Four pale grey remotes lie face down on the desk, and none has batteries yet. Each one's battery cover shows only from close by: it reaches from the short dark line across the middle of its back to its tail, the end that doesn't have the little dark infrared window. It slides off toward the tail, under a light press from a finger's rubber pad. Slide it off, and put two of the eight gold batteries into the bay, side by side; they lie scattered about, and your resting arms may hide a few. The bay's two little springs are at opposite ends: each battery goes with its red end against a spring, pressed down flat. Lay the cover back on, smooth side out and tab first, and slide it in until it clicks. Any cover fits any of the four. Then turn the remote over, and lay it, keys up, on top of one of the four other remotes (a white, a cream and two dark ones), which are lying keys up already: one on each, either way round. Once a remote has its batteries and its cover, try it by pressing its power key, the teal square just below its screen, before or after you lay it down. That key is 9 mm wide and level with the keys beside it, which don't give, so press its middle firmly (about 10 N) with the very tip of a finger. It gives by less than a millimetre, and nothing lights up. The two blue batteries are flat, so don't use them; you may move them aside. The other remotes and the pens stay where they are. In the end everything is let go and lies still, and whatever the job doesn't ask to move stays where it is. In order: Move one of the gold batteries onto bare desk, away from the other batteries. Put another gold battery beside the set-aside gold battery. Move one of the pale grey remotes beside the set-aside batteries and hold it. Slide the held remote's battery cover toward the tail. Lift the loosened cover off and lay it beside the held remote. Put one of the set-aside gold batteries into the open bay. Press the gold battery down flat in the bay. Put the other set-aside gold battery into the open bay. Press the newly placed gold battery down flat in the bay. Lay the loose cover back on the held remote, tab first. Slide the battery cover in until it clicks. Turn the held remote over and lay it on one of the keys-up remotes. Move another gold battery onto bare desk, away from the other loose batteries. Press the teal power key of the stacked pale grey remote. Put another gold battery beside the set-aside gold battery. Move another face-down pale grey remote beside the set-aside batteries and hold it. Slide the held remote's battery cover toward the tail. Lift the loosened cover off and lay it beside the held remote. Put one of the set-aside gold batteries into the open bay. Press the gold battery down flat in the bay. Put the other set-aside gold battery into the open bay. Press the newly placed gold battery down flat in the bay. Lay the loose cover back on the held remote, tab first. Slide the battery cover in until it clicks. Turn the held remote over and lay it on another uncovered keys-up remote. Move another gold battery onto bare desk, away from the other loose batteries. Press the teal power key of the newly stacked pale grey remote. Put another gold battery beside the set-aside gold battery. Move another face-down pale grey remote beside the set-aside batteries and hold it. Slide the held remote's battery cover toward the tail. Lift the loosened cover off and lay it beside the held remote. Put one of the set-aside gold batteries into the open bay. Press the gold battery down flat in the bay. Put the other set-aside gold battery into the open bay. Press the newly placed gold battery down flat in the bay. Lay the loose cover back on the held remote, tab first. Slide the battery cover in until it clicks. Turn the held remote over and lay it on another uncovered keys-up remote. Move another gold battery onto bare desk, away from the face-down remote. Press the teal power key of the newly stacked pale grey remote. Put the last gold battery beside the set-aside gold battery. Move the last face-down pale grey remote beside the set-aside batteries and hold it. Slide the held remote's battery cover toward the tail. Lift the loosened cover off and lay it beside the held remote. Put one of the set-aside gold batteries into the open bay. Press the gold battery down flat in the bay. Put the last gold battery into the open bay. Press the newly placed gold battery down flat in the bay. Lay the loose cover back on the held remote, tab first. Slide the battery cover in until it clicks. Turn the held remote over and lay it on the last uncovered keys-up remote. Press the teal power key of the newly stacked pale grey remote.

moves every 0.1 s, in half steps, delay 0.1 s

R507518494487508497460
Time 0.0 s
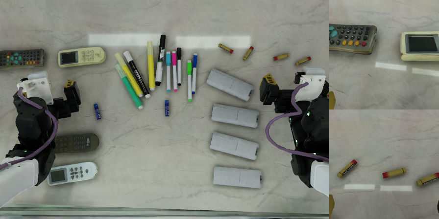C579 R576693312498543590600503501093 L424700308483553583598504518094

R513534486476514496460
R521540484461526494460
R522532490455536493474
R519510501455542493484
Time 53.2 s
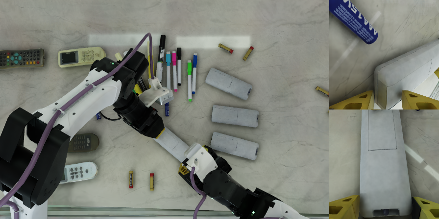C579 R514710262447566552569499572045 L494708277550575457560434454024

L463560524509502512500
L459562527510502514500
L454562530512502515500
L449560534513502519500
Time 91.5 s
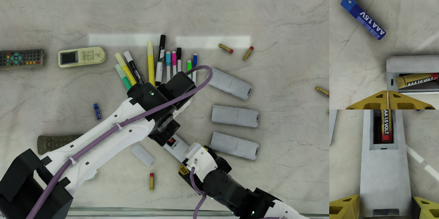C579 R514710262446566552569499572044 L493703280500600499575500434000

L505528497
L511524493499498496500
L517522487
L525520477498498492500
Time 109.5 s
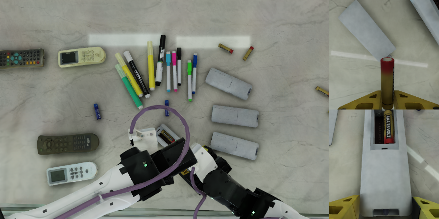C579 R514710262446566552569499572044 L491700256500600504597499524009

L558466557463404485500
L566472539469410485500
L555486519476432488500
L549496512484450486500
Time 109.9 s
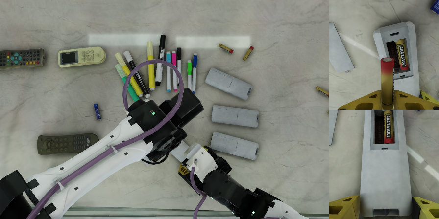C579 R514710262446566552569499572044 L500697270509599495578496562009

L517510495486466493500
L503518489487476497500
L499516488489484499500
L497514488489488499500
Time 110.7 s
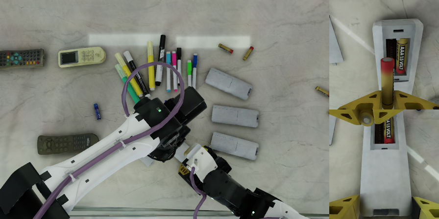C579 R514710262446566552569499572044 L502700269511599490568500573009

L503498497495492497500
L503498497495494497500
L502498499
hold
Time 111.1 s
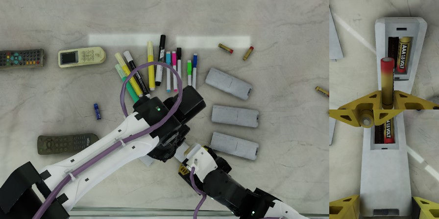C579 R514710262446566552569499572044 L502700269512599489565501576009

hold
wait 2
L502502501
L502506501
L503512503
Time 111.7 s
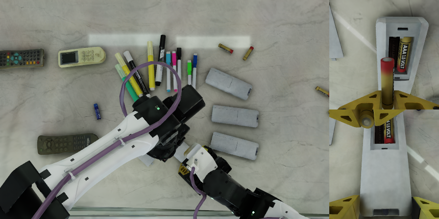C579 R514710262446566552569499572044 L502701269513598488565501576009

L506518507502504499500
L506524507
L503526505
L501524504
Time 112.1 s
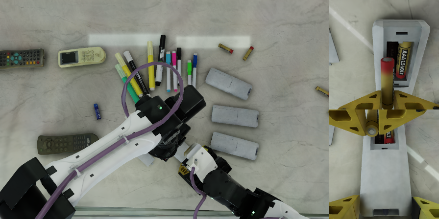C579 R514710262446566552569499572044 L502703269512598487565502576009

L499524502
L498520501
L498518501
L496512499
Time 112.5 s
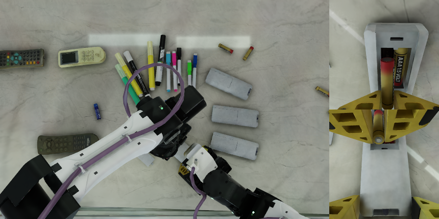C579 R514710262446566552569499572044 L503705270513598488565501576009

L495510497
L493508498
L493508498
L495506497
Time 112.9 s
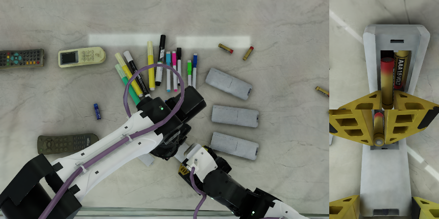C579 R514710262446566552569499572044 L503706270513598488565500576009

L495504497
L495502497
L495502497
L495502497
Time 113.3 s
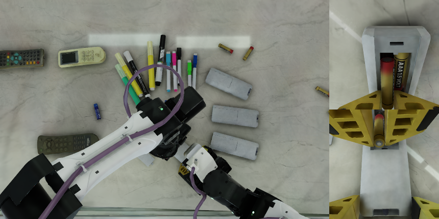C579 R514710262446566552569499572044 L503707270513598488565500576009

L495500497
L495500497
L495502497
L495500497
L497500497498500501508
L497500497498500501508
L495500497499500502506
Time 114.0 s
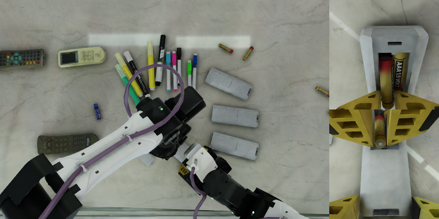C579 R514710262446566552569499572044 L503707270514598489566499575011

L492502492
L492502492
L492500492
L495470495498498501500
L498440499499498498500
L498426499501500498500
L501416502
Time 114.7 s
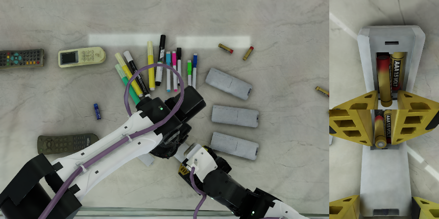C579 R514710262446566552569499572044 L504706270514598489566499575016

L510424516515518486500
L515438525524534479500
L520448530535566466500
L523456533541590458500
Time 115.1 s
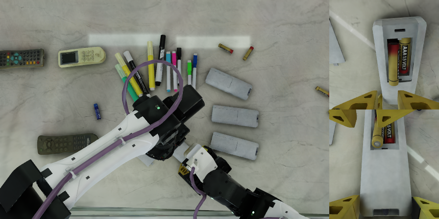C579 R514710261446566552569499572044 L501701268512598487573500568017

L533458524539612444500
L545452515536626433500
L563450513532632424500
L576450515528636418500
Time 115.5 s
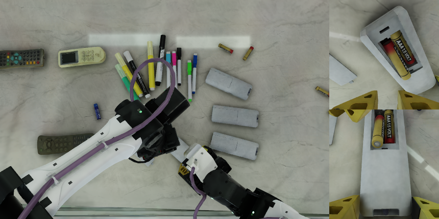C579 R514710261446566552569499572044 L498701267522596485595482525017

L567458510520630427500
L549470500513624437500
L531494494507602457500
L517510485505582470500
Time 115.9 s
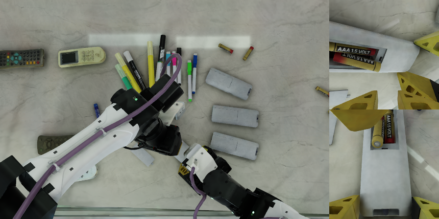C579 R514710261446566552569499572044 L503699266534589470584457468017

L523506500510554477500
L536496520519534477500
L542484528519518477500
L543480530515510479500
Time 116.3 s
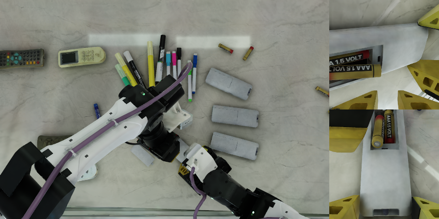C579 R514710261446566552569499572044 L501704263530587461572453448017

L541480531513506480500
L541480531513504480500
L541480531514504482500
L543480530514502482500
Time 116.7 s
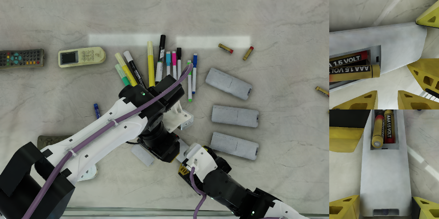C579 R514710261446566552569499572044 L501704263530587461569452445017

L538482527512502482500
L527488518507500488500
L516494506502500493500
L509496502
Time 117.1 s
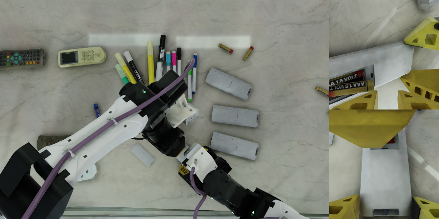C579 R514710261446567552569499572044 L505701267535587466566451442017

L504498499
hold
hold
hold
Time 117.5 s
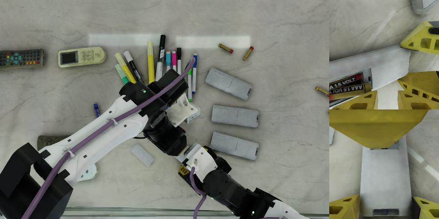C579 R514710261446567552569499572044 L506701267537587466565450442017

L499504498501500502484
L499508498501500502484
L498516501501500504500
L496524501503498505500
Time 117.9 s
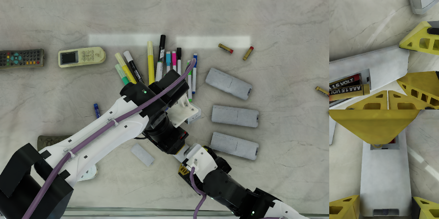C579 R514710261446567552569499572044 L507701267537587466564450442000

L492534502506498509500
L488540501509498512500
L476552502511496518500
L468560502510496524500
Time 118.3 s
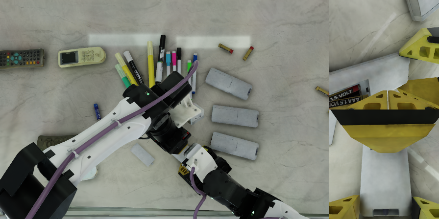C579 R514710261446567552569499572044 L508702268537587468563451440000

L459556511513494526500
L453552518513494526500
L443550525513494528500
L432550534516494531500
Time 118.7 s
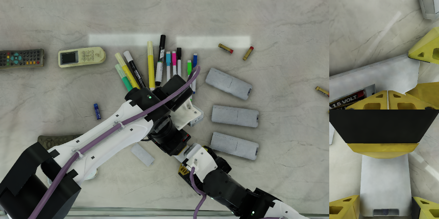C579 R514710261446567552569499572044 L508706267535589470564454438000

L431552537519494532500
L424552540519494534500
L424552540519494534500
L424552540519494534500
L429550535517496533500
L429550535517496533500
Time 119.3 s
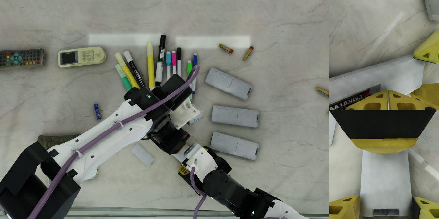C579 R514710261446567552569499572044 L507706268534590471565456438000

L429550535517494533500
L430550535517494533500
L430550535517494533500
L429550535517494533500
L430550533517494533500
L430550533517494533500
L421552539517494533500
L414554543517494533500
L412554543517494533500
